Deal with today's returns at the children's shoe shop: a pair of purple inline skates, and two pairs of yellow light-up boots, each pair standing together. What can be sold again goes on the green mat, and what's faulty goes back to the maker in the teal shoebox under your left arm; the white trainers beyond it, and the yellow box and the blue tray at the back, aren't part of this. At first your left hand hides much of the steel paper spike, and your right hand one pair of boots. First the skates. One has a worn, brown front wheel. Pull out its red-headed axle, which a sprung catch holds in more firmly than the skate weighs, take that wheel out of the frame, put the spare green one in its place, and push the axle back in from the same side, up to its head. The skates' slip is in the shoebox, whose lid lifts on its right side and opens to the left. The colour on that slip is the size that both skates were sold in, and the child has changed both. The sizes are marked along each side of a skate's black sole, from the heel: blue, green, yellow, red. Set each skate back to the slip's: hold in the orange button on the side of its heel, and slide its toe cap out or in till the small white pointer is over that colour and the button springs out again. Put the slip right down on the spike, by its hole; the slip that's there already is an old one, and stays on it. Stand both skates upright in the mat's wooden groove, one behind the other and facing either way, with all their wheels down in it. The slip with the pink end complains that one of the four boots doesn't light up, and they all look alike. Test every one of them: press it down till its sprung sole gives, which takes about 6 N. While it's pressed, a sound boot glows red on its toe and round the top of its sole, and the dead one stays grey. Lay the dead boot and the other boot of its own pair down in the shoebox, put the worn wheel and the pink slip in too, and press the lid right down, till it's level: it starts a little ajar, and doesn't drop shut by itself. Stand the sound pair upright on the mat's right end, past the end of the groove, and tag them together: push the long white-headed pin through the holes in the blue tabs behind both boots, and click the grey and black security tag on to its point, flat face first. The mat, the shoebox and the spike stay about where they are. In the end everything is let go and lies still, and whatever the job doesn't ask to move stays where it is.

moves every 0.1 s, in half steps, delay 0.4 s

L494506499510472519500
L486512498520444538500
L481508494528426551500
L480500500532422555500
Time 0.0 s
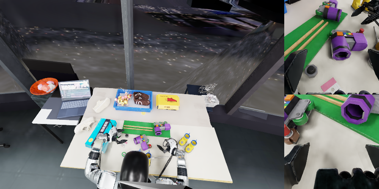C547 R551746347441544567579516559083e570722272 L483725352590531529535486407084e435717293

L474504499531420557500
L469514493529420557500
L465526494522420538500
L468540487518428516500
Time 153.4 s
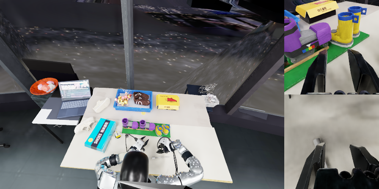C547 R540742329429571505524517595036e582687287 L526731350568513572572508431027e450724302

R493498495 L511488495504504496500
R494498497 L511488495
R496498496 L511486495
R496498496 L509488493
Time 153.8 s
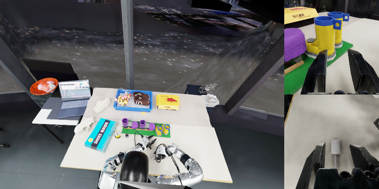C547 R534747320431572494492500600036e582690286 L539735353580504560560499420027e462726304

R498498496 L508492495
L506494495
L504496500
hold
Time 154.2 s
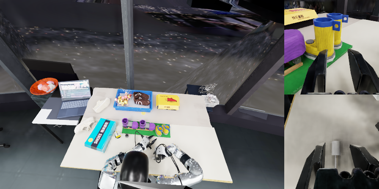C547 R534747320430572494491500600036e582690286 L539735353580503560560499420027e462726304

hold
hold
hold
hold
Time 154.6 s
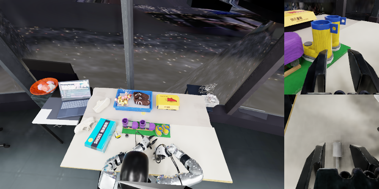C547 R534747320430571494491500600036e582690286 L540734353581501559559500419027e462726304

R500524500499500494500
R500548500501500488500
R502548500500500486500
R504536498499500490500
R502518500
R500510498
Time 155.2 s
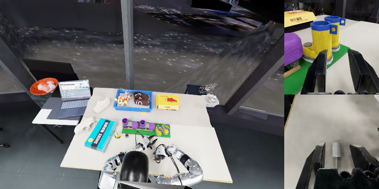C547 R533748320431572494491499600036e582691286 L541734353581501559559500419027e462726304

R502506498498500498463
R500504498498500498463
R500504498498500498478
R500504498498500498486
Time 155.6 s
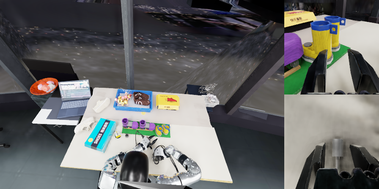C547 R534753320434575495491499600036e581693287 L541734353581501559559500419027e462726304

R500504498500500498486
R500504498500500500486
hold
hold
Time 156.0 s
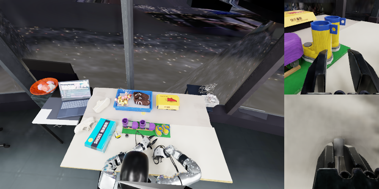C547 R534753320434575494491500600014e581693287 L541734353581501559559500419027e462726304

hold
hold
hold
hold
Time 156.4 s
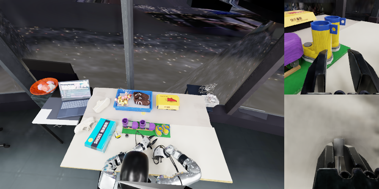C547 R533753320434575495491499600014e581693287 L541734353581501559559500419027e462726304

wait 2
R508480501496506500490
R513458507494512503490
R539450528485536512490
R552448549482556522490
R576458570475576527490
R589464577473586529490
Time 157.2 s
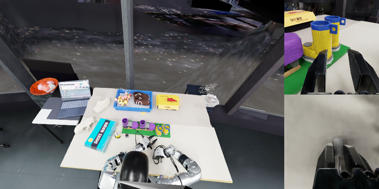C547 R535753320436576495493500600014e582692287 L541734353581501559559500419027e462726304

R594466582474592533490
R596464582474592535490
R594460582478590541490
R591460578483590544490
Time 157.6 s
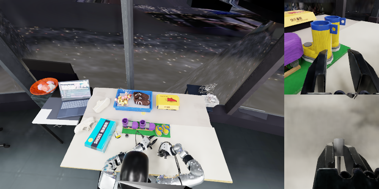C547 R545747327429570507524515596014e583689284 L541734353581501559559500419027e462726304

R589456577487590548490
R591458572489590549490
R593458572489590549490
R595456572491592549490
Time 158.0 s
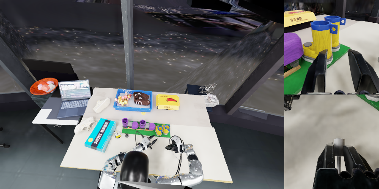C547 R560744339428560534564538567014e582691285 L541734353581501559559500419027e462726304

R596458570489592549490
R596454568491590549490
R592458564495590545490
R591462556497592541490
